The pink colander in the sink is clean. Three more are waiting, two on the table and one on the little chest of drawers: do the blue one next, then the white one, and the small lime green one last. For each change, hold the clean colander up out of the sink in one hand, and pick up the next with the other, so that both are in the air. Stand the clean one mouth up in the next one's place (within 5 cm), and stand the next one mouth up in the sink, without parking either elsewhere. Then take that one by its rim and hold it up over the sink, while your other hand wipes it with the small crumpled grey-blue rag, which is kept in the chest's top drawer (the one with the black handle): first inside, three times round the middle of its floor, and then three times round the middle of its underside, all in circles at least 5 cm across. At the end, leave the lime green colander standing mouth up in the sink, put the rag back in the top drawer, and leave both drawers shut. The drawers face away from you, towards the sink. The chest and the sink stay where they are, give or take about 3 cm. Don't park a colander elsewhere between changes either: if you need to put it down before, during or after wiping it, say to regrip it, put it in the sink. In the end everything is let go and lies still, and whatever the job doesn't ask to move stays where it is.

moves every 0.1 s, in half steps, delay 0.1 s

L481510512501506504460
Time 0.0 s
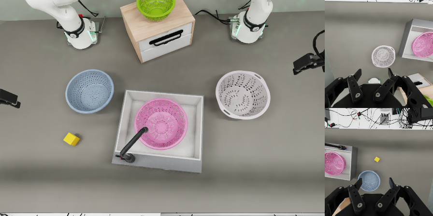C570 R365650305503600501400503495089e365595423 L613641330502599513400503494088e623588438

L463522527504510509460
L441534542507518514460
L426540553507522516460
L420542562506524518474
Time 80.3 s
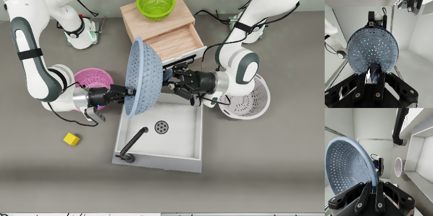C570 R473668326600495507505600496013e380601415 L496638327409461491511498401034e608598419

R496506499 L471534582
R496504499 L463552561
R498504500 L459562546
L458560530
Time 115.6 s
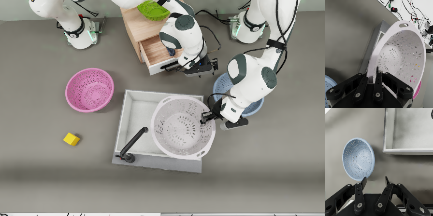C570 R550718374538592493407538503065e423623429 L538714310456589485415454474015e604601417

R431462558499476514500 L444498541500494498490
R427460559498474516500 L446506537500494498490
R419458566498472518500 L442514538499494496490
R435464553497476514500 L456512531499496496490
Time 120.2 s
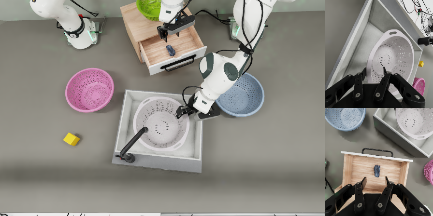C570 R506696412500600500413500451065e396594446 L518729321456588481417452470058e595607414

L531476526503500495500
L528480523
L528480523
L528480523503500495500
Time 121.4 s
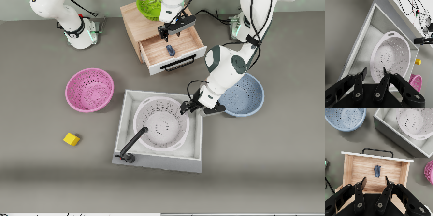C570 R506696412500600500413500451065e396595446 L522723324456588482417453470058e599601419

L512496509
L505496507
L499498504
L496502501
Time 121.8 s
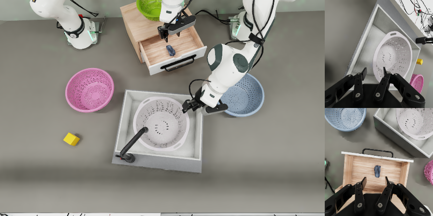C570 R506696412500600500413500451065e396595446 L524722325458589483416454470058e600600421

L496504499
L497504497
L497502495
L499502496
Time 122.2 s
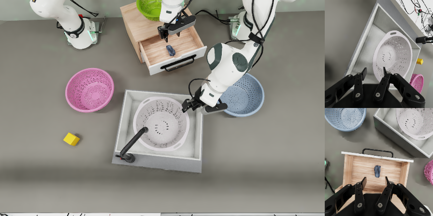C570 R506696412500600500413500451065e396595446 L524722326458589483416455470058e600600421

L499502496
L497502495
L497502495
L497502495
R497516503500502500500 L494516492502498502500
R495534505500506500500 L492530490501498504500
R497564505 L483550486
R499588506 L472562479501498506500
R501576504500506498500 L470550479501498506500
R502580502498506498500 L463552475500500508500
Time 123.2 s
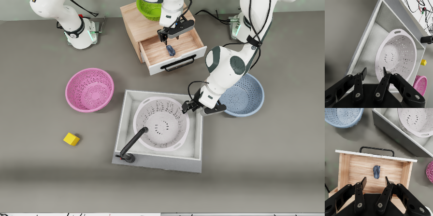C570 R505704412499600501413499451065e398596446 L524728326459590484416456469058e598602418

R504582501498506498500 L459552472498500508500
R504562501498506498500 L463538475498500508500
R502564498498506498500 L465540476498500508500
R502566498497506497500 L464540477498500508500
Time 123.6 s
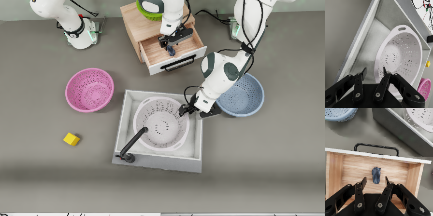C570 R505715413498600502413499451065e402598444 L521735325460590484416457468058e595607414

R502562498497506497500 L464538477498500508500
R500558498497506497500 L464538477496500507500
R500538498497506497487 L469528481496500507481
R501520496497504497487 L475516484496500507481
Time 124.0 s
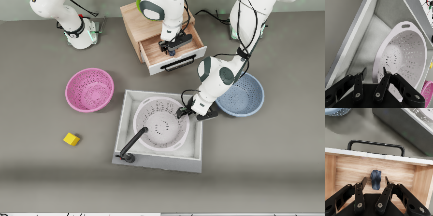C570 R506723413498600502412500452065e405600443 L518740324459590484416457468058e593610411

R501508496495504497489 L480508487498500508482
R501502496495504497500 L484500488498500508500
R501502496495504497500 L486498489498500508500
R498502498495504497500 L486500491498500508500
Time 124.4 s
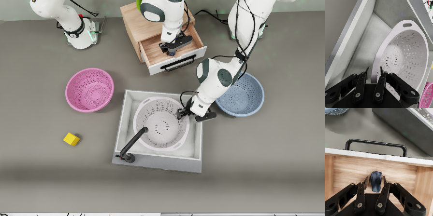C570 R506725413499600502412500452052e406601442 L517742323459590484416456468039e592612409

R497502497 L488502491499502506500
R494502499 L494504492
R494498499 L497504493
R496496499 L501502496
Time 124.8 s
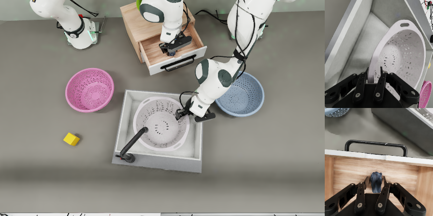C570 R506726413500600501411501454052e406601442 L515742322457589484417454468039e592613409

R496494499
R498492502
R496494501
R496492501 L502496502
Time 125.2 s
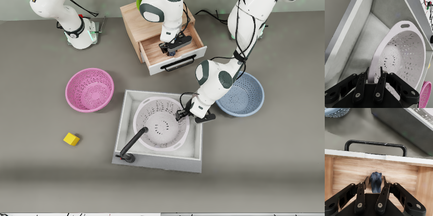C570 R506726413500600500412500453052e406601442 L515742321456588484417453469039e592614408

R496492499 L503494503
R498494500500500500460 L503494503500500500460
R498498500502500502460 L503494503500500500460
R498500500502500502460 L503494503500500500461
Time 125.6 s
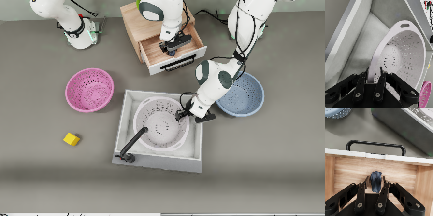C570 R506725413501600500412500453042e405600443 L515742321456588484417453469031e592614408

R498502500502500502465 L503494503500500500477
R498502500502500502466 L503496503500500500484
R498502500502500502467 L503496503500500500484
R498502500502500502467 L503496503500500500484
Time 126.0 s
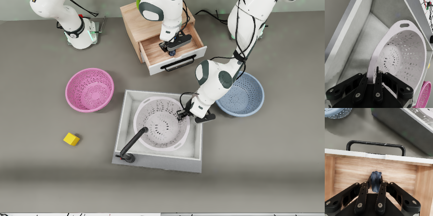C570 R506725413501600500412500453034e405600443 L515742321456588484417453469016e592614408

L503496503
L503496505
L503496505
L501496504
L503496505
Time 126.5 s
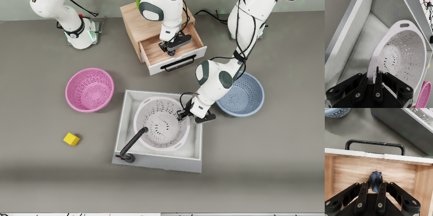C570 R505725413500600500412500453034e405600443 L515742321456588484418453469016e592614408

R502502498 L503496505
R505476497 L511474507
R505452497 L516454510
R505412497 L526422514
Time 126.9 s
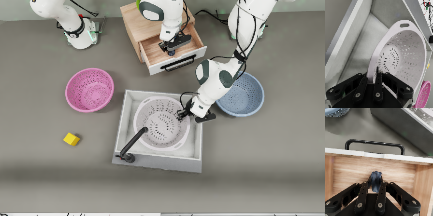C570 R505724413499600500412499453033e404600443 L515740321456588483418453469016e593612409

R502380498501502496490 L532400520
R490360491501510494490 L538386531503500497490
R478352487504520491490 L543380538503498495490
R462366479507534487490 L537386562501496488490
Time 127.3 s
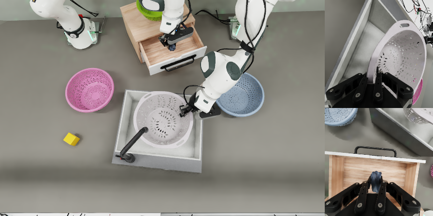C570 R505709411499600499411499455033e399597445 L518726323454587482418451470016e597604416

R451382472510544484490 L529394580500496484490
R449410472510544484490 L513418597497494479490
R450432476510542484490 L504438601497494479490
R453448481510538484490 L500454598497494479490
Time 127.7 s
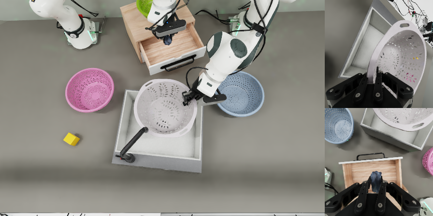C570 R500690405505600501404505473033e389592447 L520710333460589480415455471016e603594429

R459458481509538486490 L496462591495494478490
R465462476510538484490 L496462583493494478490
R468464470510538484490 L492460580493492478490
R478474481507526487490 L496468552493494484490
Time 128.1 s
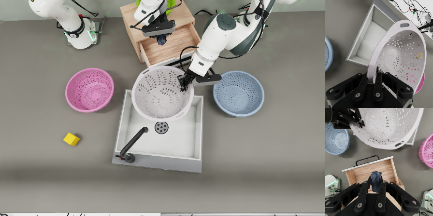C570 R494683399510599503401510492033e382589449 L518704348469592478412463471016e606589440

R481476475507528485490 L487454532492492482490
R482478469508532483490 L478440516489492475490
R482478463506534483490 L470432506488490473490
R480478454506536483490 L457426474487490475490
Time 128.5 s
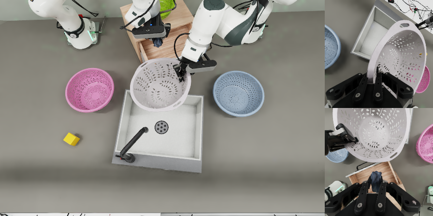C570 R490680393514599504401514507033e378588449 L516699356478594475409471471016e609588445

R478478452506536481490 L452428442487492477490
R480478450506536481490 L451434417486492478490
R479480440506542481490 L451448407486492480490
R479480430507546479490 L449462406488490481490
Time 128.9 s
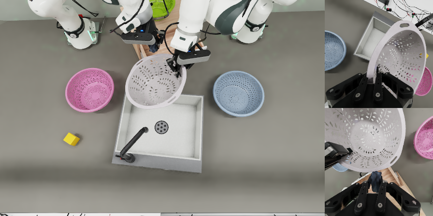C570 R486677384520598503405519524033e376588449 L512687354488595471406479471016e608588446

R486484445506536481490 L456482424489492485490
R485486441506538481490 L464494443492492488490
R486486435506540481490 L473502457492492492490
R490488446506536483490 L483502465492492492490
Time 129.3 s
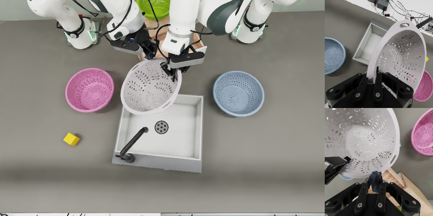C570 R483675373526596501413524543033e374588448 L508683347493595469406483471016e603590441

R487490438506538483490 L487498468491492494490
R490492428506540481490 L490496471493492494490
R494494437506536483490 L488496473493494496490
R492496428506538483490 L489496477495496497490
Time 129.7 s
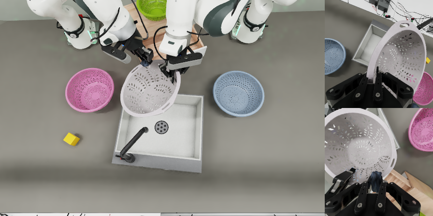C570 R479674363532595498423527558033e373588447 L507684346495594467406485470016e601591440

R494498419506540483490 L493498484
R500500428505536485490 L498498491
R500502418505538485490 L503498497
R502500410506542483490 L504496501
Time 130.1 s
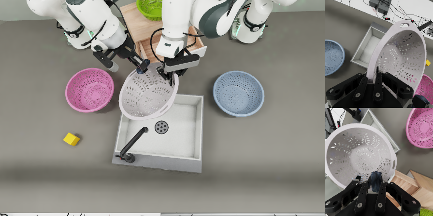C570 R475673354536593494437529572033e373588446 L505684343497594466406485469016e599592438

R506498417504536484490 L505496503
R514512413504534484490 L503498505
R520526410504536484490 L503498505
R523530417503532486490 L505498505
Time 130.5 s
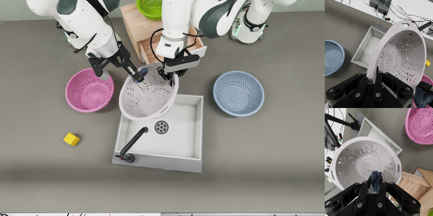C570 R473673344540591490452530582033e375589443 L505684343497594465406485468016e599592438

R532548431503522488490 L505498503
R541554448502514492490 L505498503
R542556458500510492490 L505498503
R543550465499508494490 L505498503
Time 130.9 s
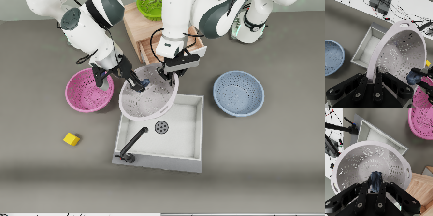C570 R475680336541590487462530587033e379591438 L505684343497594465406485468016e599592438

R537534472499506494490 L505498503
R536524477497504493490 L503498503
R534518479497502493490 L503500503
R531516480497502493490 L503502503
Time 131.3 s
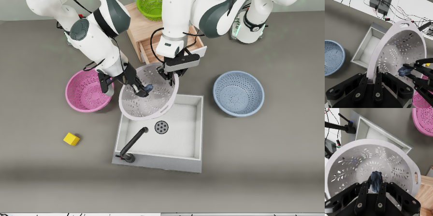C570 R477687334541590487463529588033e383593435 L505683343497594465406485468016e599592439

R531518482497502493490 L503502503
R529518482497502493490 L502502502
R529518482497502493490
R529518480497502493490
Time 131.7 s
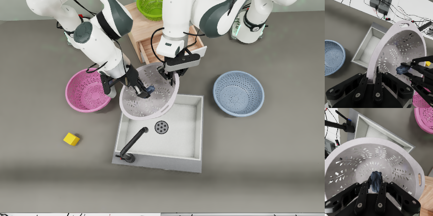C570 R479689334541590487464529589033e385594434 L506683343497594466406486468016e599592439

R527514480497500493490
R525510481497500493490
R522506483495500495490
R520502484495500495490
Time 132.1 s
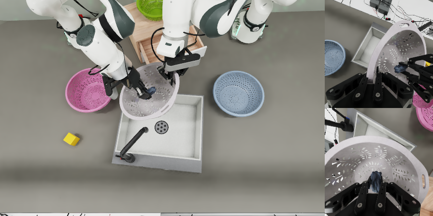C570 R480691333541590488464528589033e386594433 L506683343497594466406486468016e599592439

R520502484495500495490
R518502486495500495490
R515502487
R510504490
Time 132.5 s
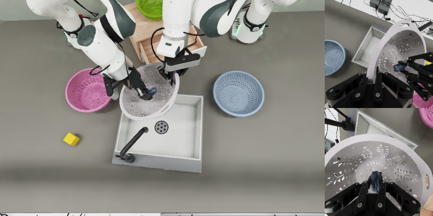C570 R481691332542590486465530589033e387595432 L506683343497594466406486468016e599592439

R507502495
hold
hold
hold
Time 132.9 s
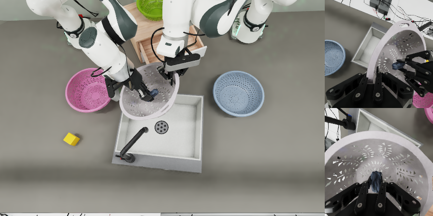C570 R482692331543589485465531588033e388595431 L506683343497594465406485468016e599592439

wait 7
R494518492
R491540484498500502490
R482562496
R471580510
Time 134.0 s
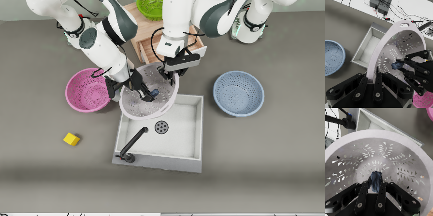C570 R483693331544589485465532588033e388596431 L506683343497594465406485469016e599592439

R480572543
R492554570
R501530568
R524506565 L495494497
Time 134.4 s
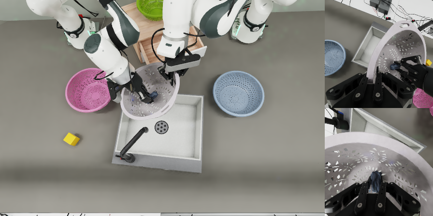C570 R482703334543589484465533587033e390596431 L507685344498594466406487469016e599592439

R546486558 L491486494
R547482548 L489484493
R557474521 L489486495
R561470495503504505490 L488488497
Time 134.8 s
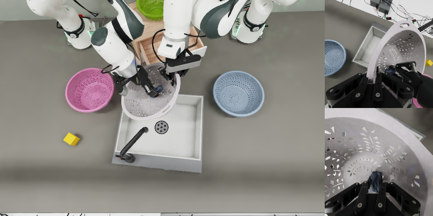C570 R488701340545588484464534587033e390596433 L507685343498594466406487468016e599592439

R551476485503504507490 L490490498
R545482457503504507490 L494496501
R538492431503504507490 L499504504
R529502429502504509490 L503508505
